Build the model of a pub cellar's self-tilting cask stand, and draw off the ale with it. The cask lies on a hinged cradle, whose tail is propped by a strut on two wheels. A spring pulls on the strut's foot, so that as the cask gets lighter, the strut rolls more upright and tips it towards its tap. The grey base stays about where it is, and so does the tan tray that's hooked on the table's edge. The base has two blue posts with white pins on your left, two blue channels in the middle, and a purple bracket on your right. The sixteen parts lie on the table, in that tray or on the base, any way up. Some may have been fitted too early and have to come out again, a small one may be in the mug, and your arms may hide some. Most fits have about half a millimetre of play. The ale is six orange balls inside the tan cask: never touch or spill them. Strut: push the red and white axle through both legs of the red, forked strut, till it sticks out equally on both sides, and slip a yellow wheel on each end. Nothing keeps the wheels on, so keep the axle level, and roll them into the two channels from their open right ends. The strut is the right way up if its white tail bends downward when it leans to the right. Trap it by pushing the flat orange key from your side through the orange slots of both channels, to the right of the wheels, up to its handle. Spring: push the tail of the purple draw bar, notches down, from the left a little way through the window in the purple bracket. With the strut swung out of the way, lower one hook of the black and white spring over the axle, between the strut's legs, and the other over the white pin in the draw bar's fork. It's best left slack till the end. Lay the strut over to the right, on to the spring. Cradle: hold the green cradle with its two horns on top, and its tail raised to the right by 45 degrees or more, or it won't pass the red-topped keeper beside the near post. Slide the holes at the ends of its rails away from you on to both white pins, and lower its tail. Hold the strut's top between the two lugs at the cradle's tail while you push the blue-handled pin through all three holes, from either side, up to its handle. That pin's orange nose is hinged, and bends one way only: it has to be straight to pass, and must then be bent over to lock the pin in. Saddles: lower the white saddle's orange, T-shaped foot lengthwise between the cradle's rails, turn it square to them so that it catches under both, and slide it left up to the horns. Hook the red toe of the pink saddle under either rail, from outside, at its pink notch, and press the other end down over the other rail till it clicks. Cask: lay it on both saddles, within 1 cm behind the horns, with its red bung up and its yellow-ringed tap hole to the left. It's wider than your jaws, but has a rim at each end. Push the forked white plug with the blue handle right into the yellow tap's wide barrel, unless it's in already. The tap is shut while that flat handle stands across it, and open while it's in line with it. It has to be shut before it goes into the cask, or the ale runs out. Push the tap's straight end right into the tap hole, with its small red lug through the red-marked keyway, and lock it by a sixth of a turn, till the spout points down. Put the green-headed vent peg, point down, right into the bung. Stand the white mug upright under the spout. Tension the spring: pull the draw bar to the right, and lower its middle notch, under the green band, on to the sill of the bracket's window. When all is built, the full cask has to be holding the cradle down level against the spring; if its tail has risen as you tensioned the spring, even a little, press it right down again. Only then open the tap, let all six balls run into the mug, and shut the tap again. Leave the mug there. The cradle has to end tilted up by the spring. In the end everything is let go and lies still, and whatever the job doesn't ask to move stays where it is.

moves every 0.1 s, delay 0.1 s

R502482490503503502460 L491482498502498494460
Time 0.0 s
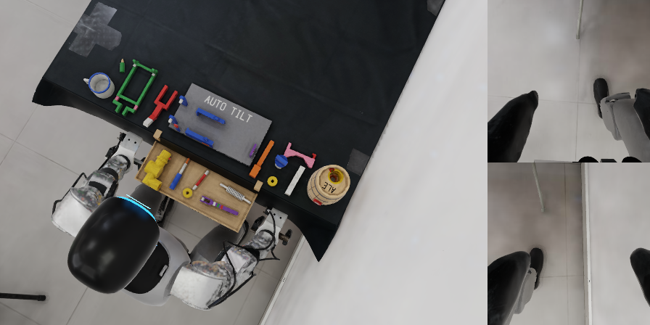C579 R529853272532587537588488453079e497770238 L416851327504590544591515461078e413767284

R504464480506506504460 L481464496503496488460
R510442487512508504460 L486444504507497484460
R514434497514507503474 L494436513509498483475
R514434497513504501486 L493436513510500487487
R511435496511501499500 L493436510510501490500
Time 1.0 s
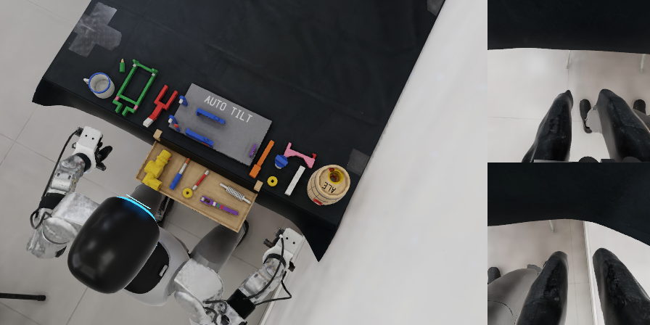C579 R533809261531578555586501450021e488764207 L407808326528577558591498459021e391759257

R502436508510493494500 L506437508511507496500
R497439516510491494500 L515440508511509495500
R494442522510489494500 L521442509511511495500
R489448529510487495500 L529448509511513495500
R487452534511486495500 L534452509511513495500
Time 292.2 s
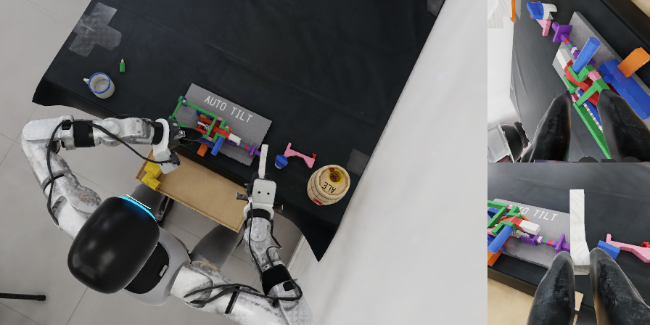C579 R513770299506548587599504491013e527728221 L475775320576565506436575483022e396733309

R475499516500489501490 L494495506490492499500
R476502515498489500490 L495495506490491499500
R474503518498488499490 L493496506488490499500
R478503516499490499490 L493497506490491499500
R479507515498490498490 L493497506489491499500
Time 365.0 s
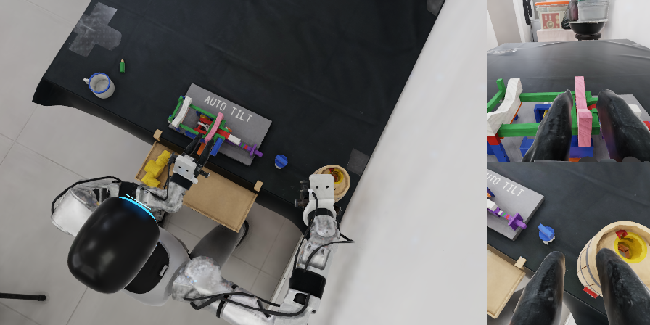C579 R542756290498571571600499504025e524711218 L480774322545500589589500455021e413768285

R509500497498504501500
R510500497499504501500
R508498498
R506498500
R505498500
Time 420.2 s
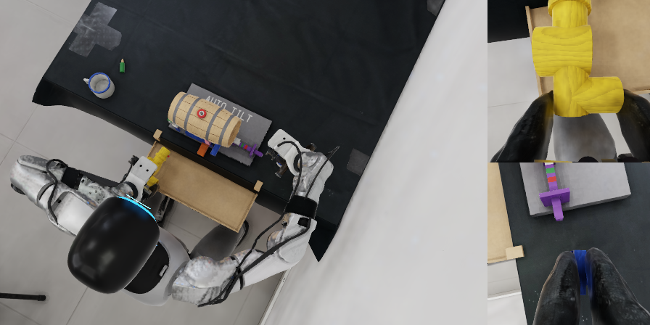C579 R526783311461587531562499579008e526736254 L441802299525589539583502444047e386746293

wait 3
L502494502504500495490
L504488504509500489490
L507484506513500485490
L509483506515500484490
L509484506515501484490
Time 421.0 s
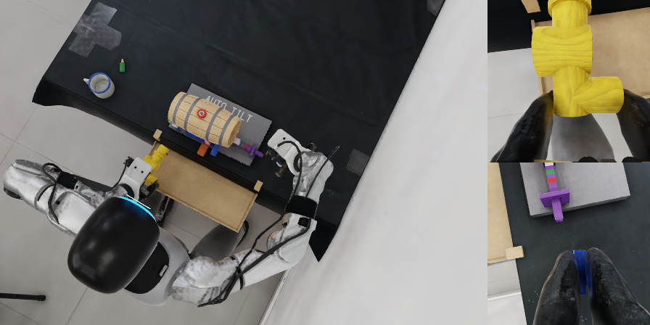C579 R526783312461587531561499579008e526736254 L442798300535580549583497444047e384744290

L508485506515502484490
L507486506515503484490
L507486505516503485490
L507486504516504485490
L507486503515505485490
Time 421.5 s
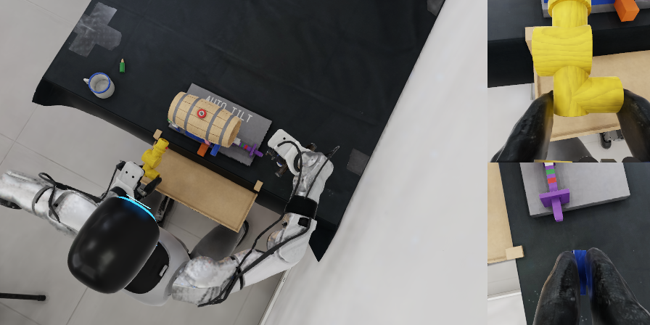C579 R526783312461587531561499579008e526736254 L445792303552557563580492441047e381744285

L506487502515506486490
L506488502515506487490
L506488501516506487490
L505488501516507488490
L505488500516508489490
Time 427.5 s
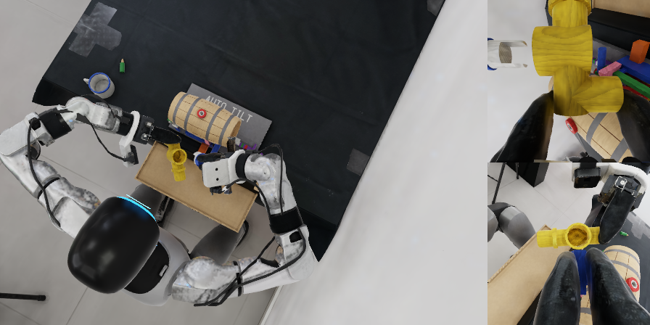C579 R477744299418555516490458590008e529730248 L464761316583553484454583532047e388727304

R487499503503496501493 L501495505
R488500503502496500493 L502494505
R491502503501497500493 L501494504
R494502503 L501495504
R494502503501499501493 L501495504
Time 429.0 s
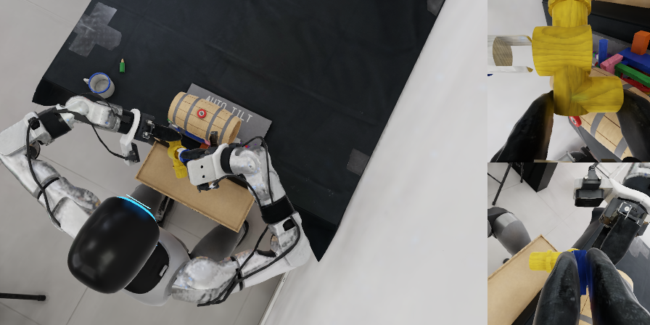C579 R470743301416554512483454587008e527731254 L464760317584553486453582533047e388726304

hold
hold
R500502500500500501492
R500504500499500502492
R500503500
hold
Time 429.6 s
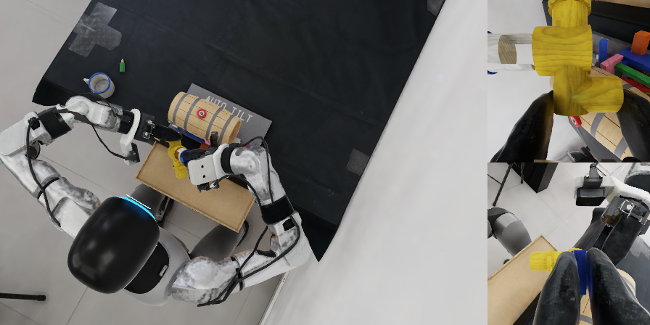C579 R470744301416553512484455588008e527732254 L464760317584553486453582533047e388726304

hold
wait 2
R498502501
R497503501
R497505502
R498506502
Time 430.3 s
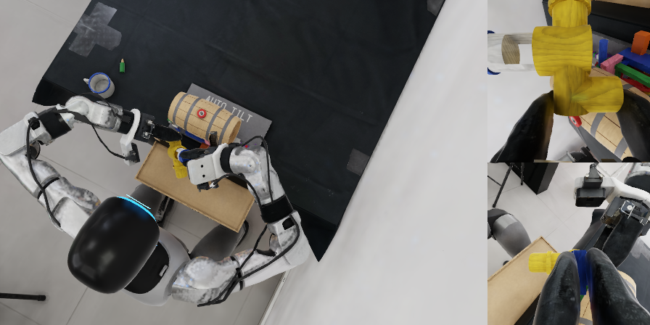C579 R469745301415552512484454588008e527732254 L464760317584553486453582533047e388726304

R498504502
R499502501
hold
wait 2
R499503502
R498505502
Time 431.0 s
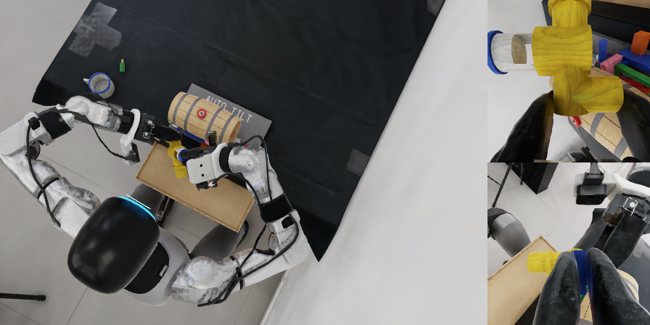C579 R469746302416552512484455588008e526733255 L464760317584553486453582533047e388726304

R496507503
R496507503
R496508503
R496507503
R496507502
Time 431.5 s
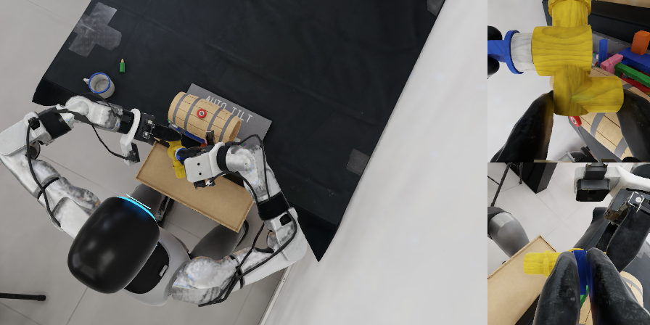C579 R467749303416552512485455588008e526735256 L464760317584553486453582533047e388726304

R497506502
R497505502
R497505502
R496506502
R496506501 L501499499
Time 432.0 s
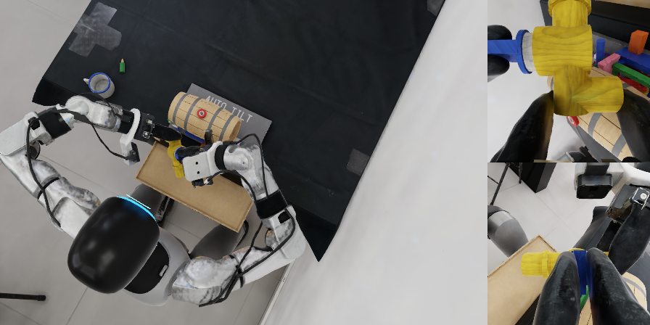C579 R466751304416552512485455588008e525736257 L464760317583554486452582533047e388726304

R497504500
hold
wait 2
R499501500500500500514
R499501500500500500510
R499500500500500500507
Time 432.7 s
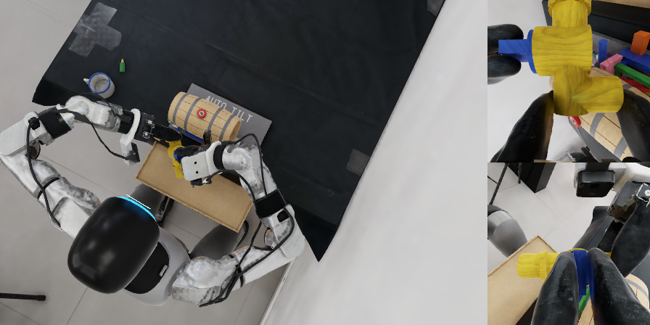C579 R466753304416552512485454588018e525736257 L464760317584552485454583533047e388726304

L499501501
hold
hold
hold
hold
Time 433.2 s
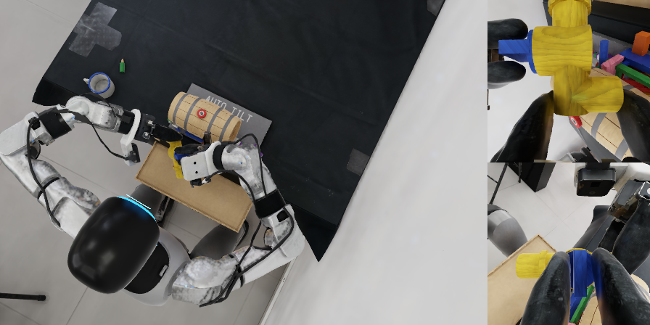C579 R465753304416552512485455588018e525736257 L464760317584553486454582533047e388725304

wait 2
R509490498 L493497501499499500490
R518481497 L488494502498498501490
R521474504500504501500 L484492503497497500490
R519472513500508502500 L485492504496496500490
R513478519499513503500 L483493506495494500490
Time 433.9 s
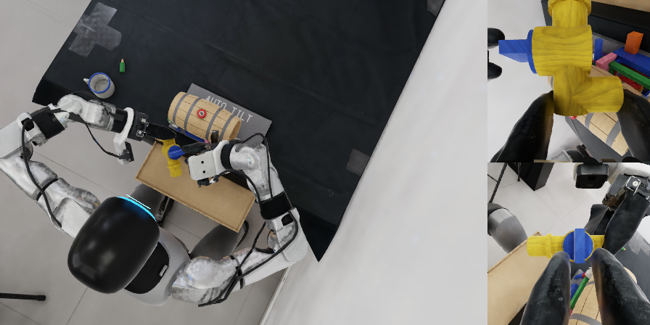C579 R471745305416553515487454588018e526733255 L459758317583554487451582529047e386720301

R510485521499517503500 L482493508494493500490
R507491520499519503500 L479495511491490500490
R505494518499520503500 L477495514490488501490
R503496516500519503500 L476497516488486502490
R502498514500519502500 L475500517487486502490
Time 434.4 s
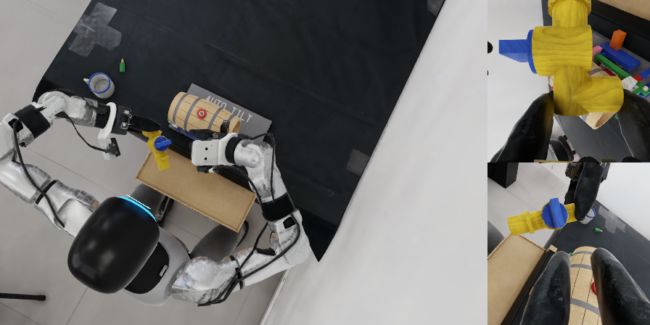C579 R474741314421549537513455588018e527730255 L450756322583555493446583512047e385713298

R502500512500519502500 L476503517486485501490
R502502511499520502500 L476505518487485502490
R501504510500520502500 L478507518487484503490
R501507509499520502500 L480509518487485504490
R500510507499520502500 L482511517486484503490
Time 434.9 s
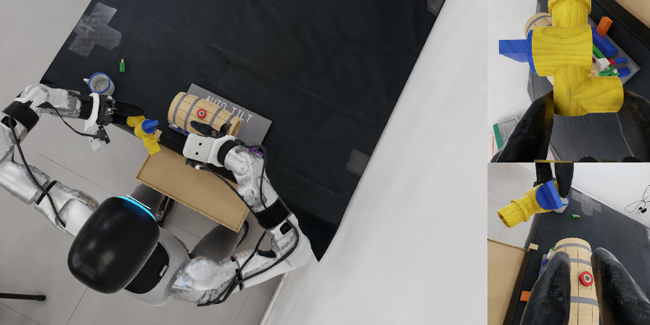C579 R474741318434547558538455581018e527730254 L441758330582557501443581484047e385712298

R499511505499520502500 L484512518486484503490
R498513503499519502500 L486513518487484503490
R499514502500519502500e492521510 L488515518487485503490
R498516501500519502500e489525512 L490517519487485503490
R498516501500520501500 L491519519486484503490
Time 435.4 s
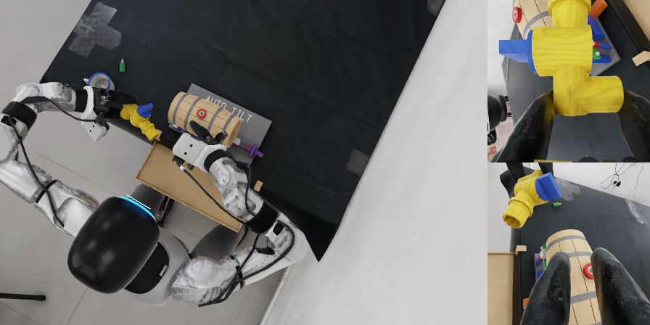C579 R472747319450545574561458567018e525736257 L436763337579561506447573458047e385718299

R500516499500518500500 L493521519487484504490
R499518497499516500500 L494522519487484504490
R500518496499515500500 L497523518487485504490
R497517496499513500500 L498524518488485504490
R498516495500511500500 L501523516489487504490
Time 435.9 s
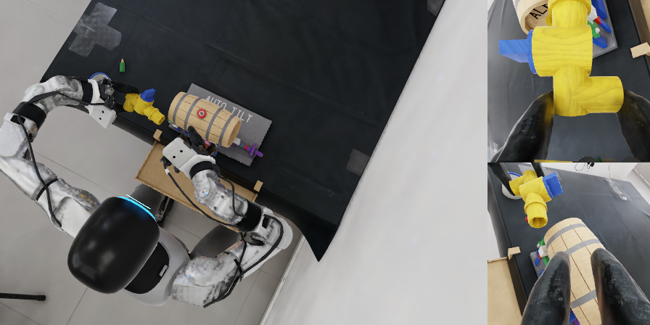C579 R470753319468544584576459551018e518746261 L436772344575566511456561435047e387726302

R498514495500508499500e495508499 L502522513491489503490
R499512495500506499500e500502498 L503519510493491503490
R496511495499503500500 L501515508495493503490
R495509496 L502512506496495502490
R495508496499502500500 L502510504497497501490
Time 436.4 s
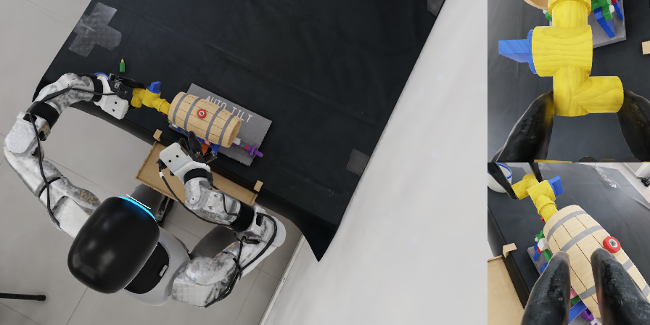C579 R470757317476544586580459543018e515750261 L438779349571569513463553424047e390731304

R496507496 L503509502498498501490
R497508496e500501498 L502507502
R497508496e502500497 L502507502499499502490
R497507496499501501500 L502507502
R496506496 L501507501499499502490
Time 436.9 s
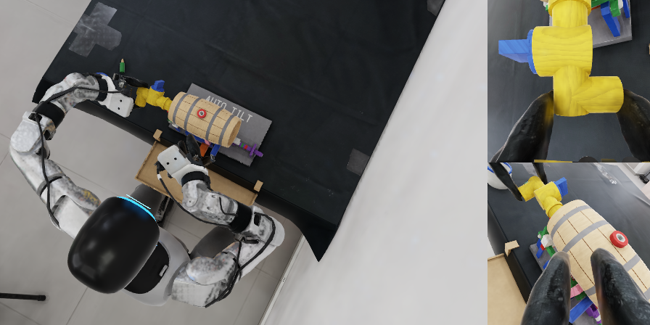C579 R469758316478544587581459542018e515751261 L440781350571569513464551422047e391733305

R497506497 L501507501
R497505497 L500505501
R497503498 L500503500
R497502499 L499502500
R498502499
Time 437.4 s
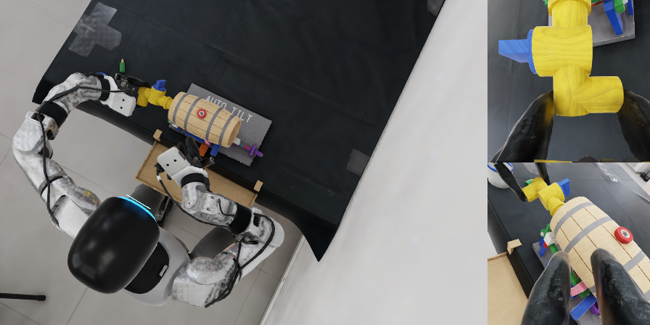C579 R469760315478545587581459542018e515752260 L440782350570570513465550421047e392734306

R499503499 L499502500
R499502499 L500502499
hold
hold
hold
hold
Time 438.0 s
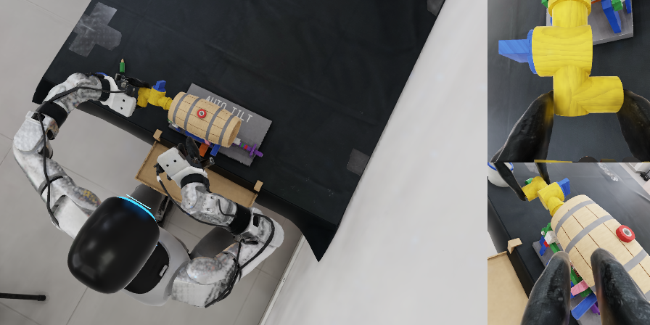C579 R469760315478545587581459542018e516751258 L440783350570571513464550421047e392734306

R510497490499498504500 L502499499
R520494480498496508500 L503499499501499499490
R519491482499496507500 L503499499
R515488485500494511500 L502499499
R517489486498492514500 L502498499502499500490
R526490486497493515500
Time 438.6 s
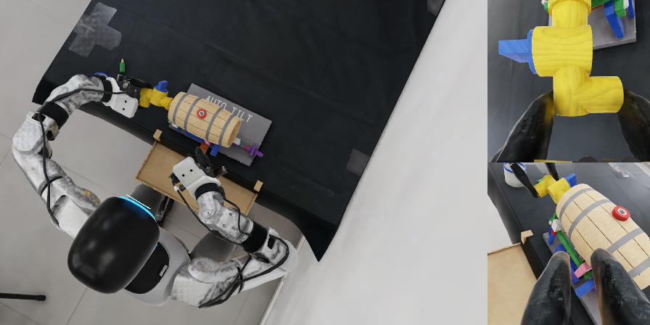C579 R477760307467548581583474549018e523748245 L442782350570569515466551421047e392734306

R522486490499490517500
R521488494499491518500
R522489496499491517500
R521491498499491516500
R522494499498492516500
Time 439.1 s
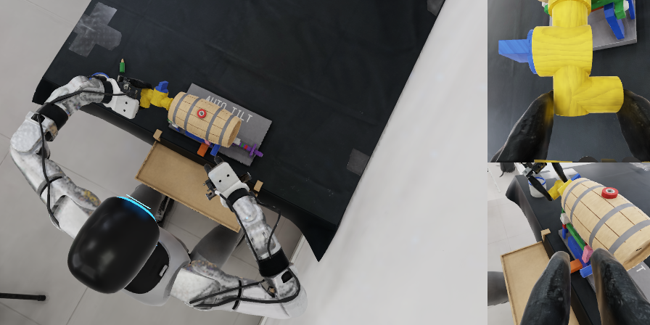C579 R485758302444541572579499561018e526743228 L442782349570570515466552422047e391733305

R521497501497492516500
R521499501496492516500
R518501503495492516500
R517503505495492517500
R515505508495492517500
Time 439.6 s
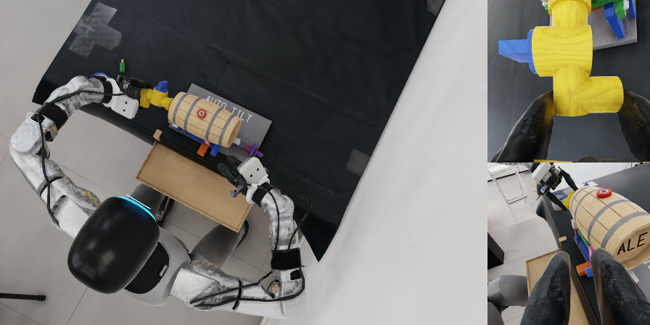C579 R492758304426528561567522571018e526744230 L442782350570570516466552422047e391733305

R514507509494493517500
R512509512494492516500
R511509513494493515500
R509507510495495511500
R506506508496498507500
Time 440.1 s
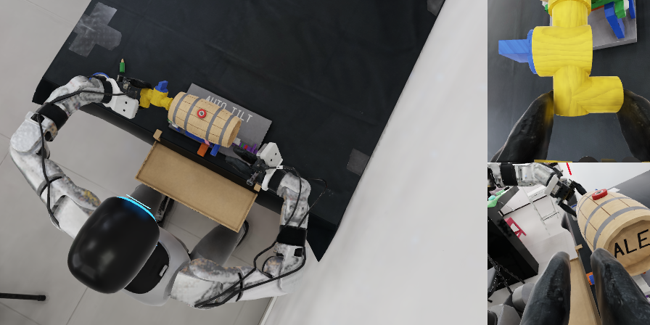C579 R495761309414515550551541576018e524748241 L442782350570570516466552422047e391733305

R503503508498498505500
R501501509500498505500
R502500508500499504500
R502500507
R502498506500500502500
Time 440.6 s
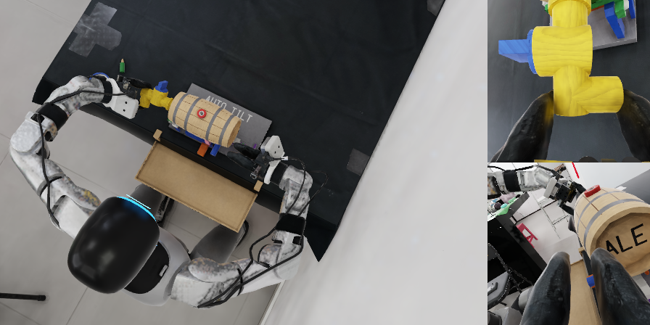C579 R495764312412511547546546576018e523750247 L442782350570570516466552422047e391733305

R501498506500499503500
R501498506500499503500
R501498506
R503497504
R502496502
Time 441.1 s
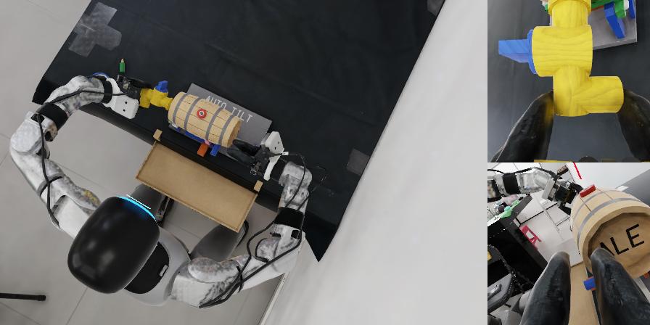C579 R495765314412509546544548575018e522750250 L442782350570570516466552422047e391733305

R502495501
R501494501
R501494501
R501495501
R501495501
R501496501
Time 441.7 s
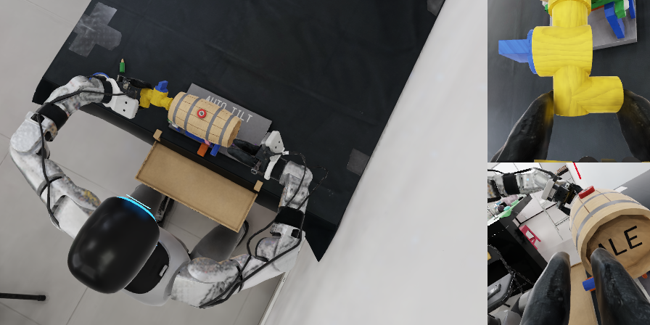C579 R495764314412509546544548576018e522750250 L442782350570570516466552422047e391733305

R501498501
hold
hold
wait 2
R496502502500499501500
R493503504
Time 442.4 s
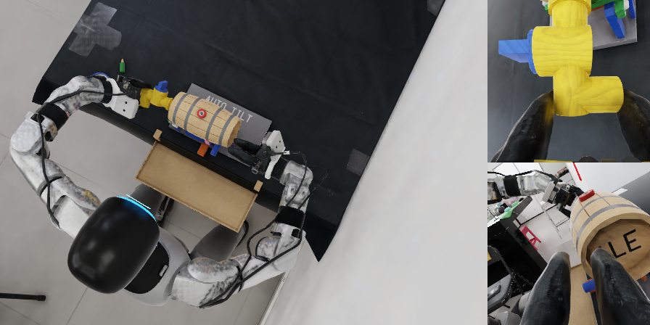C579 R495764314412508546544548576018e521750250 L442782350570570516466552422047e391733305

R492505505
R493506504
R493507503
R493506503499499500500
R493506503
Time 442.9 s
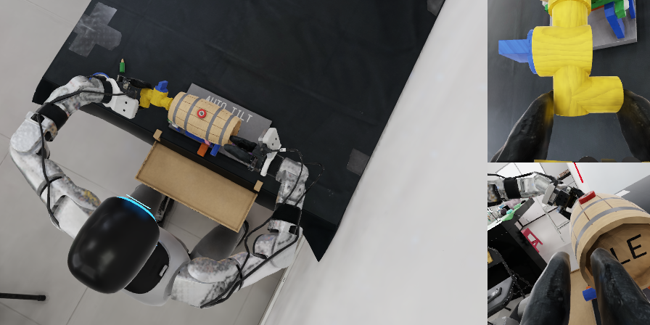C579 R492765316411506546543548576018e520751252 L442782350570570516466552422047e391733305

R493507503
R495506501
R497504500500499499482
R498503500500499499482
R498503500500499499494
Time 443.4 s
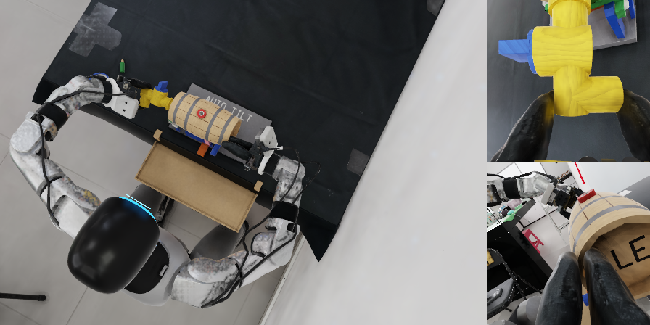C579 R491765317411505545541549577006e519751253 L442782350570570516466552422047e391733305

R499503500500500498495
R499503500500500498495
R499503500500500498495
R499502500
hold
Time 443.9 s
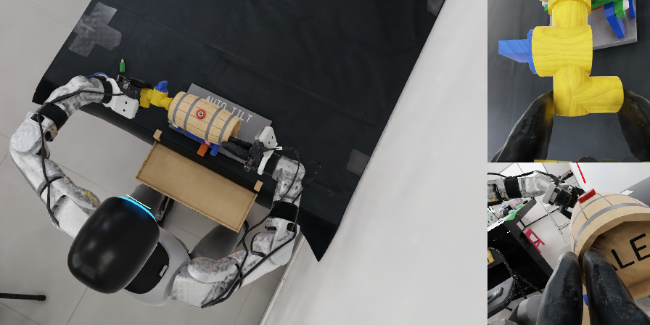C579 R491765317411505544541548577006e519751253 L442782350570570516466552422047e391733305

hold
hold
hold
L502500500502501500490
L503499500504501499490
L503499500503501499490
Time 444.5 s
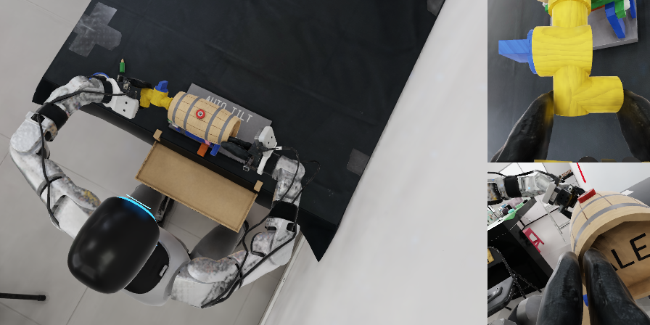C579 R490765317411506544541548577006e519751253 L442782350570569517466554423047e391733305

L502499500
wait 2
L502499501
L502498501501500499490
L502499500
hold
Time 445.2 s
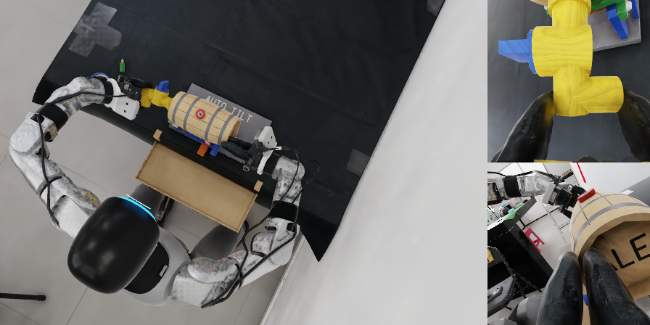C579 R490766317410506544541548577006e519751253 L443781350571568518466555424047e391733305

hold
hold
hold
L502500499
L503500498
L504500498
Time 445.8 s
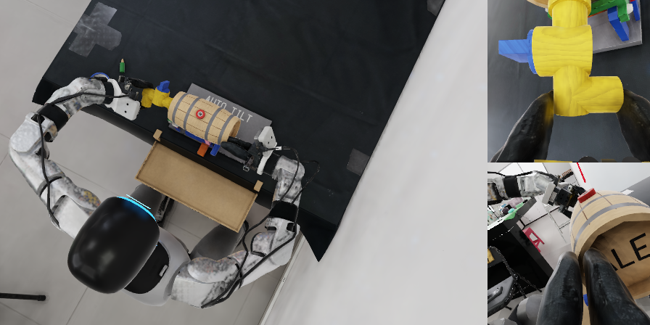C579 R490766317410506544541548577006e519751253 L444782349571568517466555424047e391733305

L503500498
L504499498
L504499498
L503499499
L502498500
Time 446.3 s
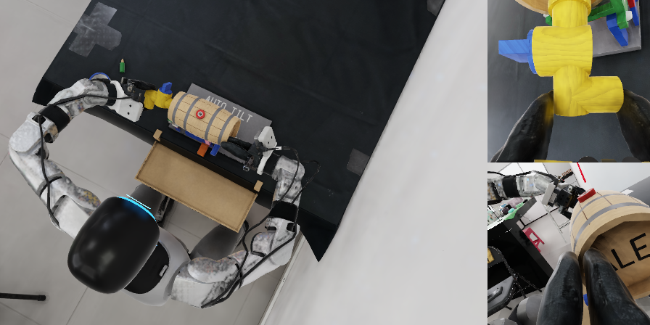C579 R490766317410506544541548577006e519751253 L445782349571568518466555424047e391733305

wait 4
L503498499501501499490
L506498498
L508498497
L508498496
L509498496
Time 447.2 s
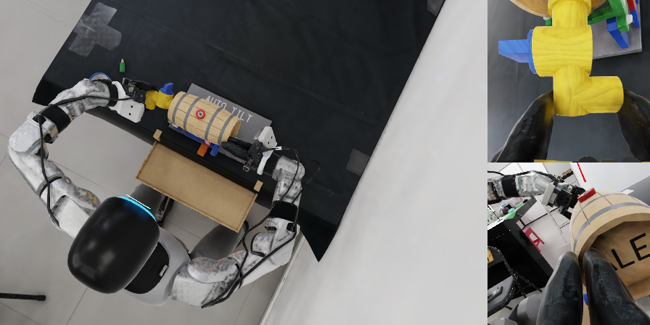C579 R491766317410506544541548577006e519751253 L446782348570569518466555424047e390733305

L510498495
L510499495
L510498495
L509499496
L508499497
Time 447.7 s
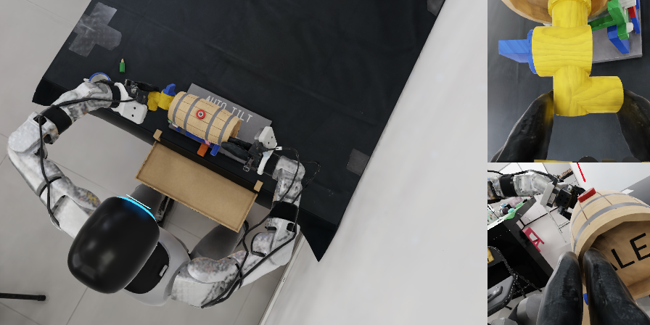C579 R491766317411506544541548577006e519751253 L447782347570569519466555424047e390732305

L507499497
L506499497
L506499497
L506499497
L506499497
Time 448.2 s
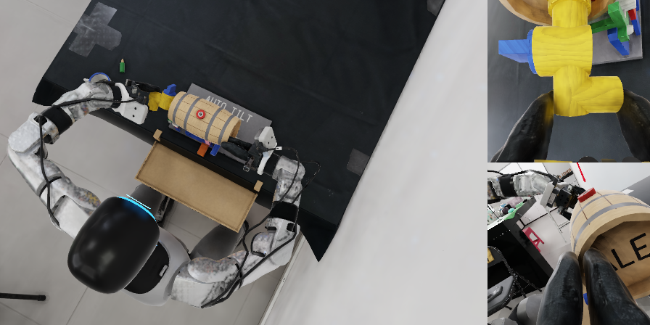C579 R491766317411506544541548577006e519751253 L448782347570569519466555424047e390732305

L504499498
L503499499
L502499499
hold
hold
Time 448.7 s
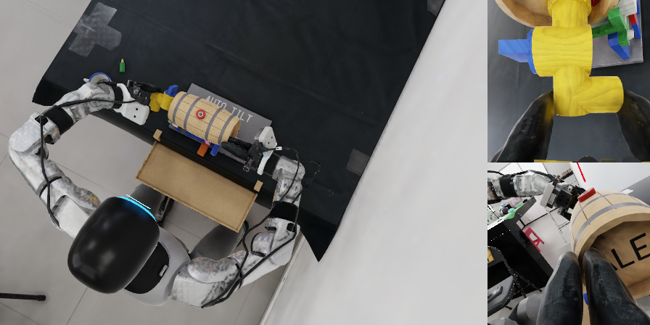C579 R491766317410506544541548577006e519751253 L449782347571568518466556424047e391733305

hold
hold
L503499499
L504499498
L504499498
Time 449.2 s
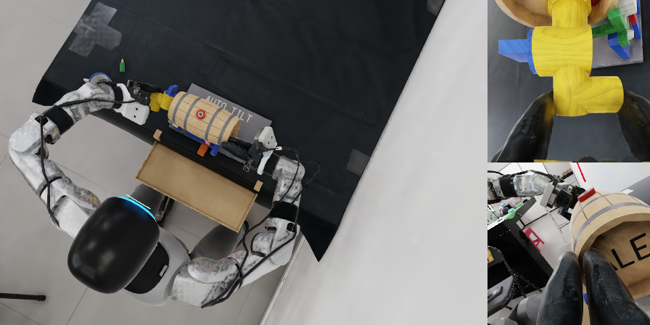C579 R490766317410506544541548577006e519751253 L449782347571568518466556424047e391733305

L503499498
L503499498
L503499499
L503499499
L502499499
